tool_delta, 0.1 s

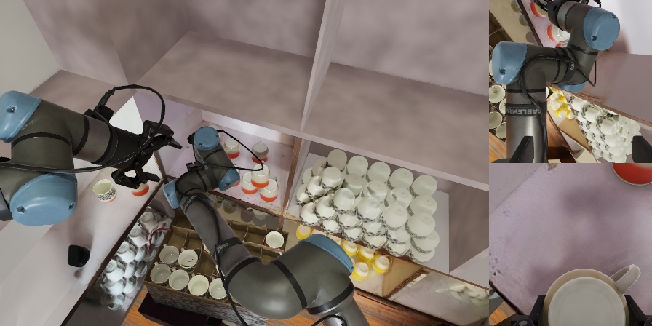R -151 960 726, -12 93 34, 94 0 34, 68. L -171 542 430, 52 77 36, 58 -63 52, 87. Camera 1002, 0 78 62, 100 0 0

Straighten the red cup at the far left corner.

R501501497501500499476 L500500500500500500501
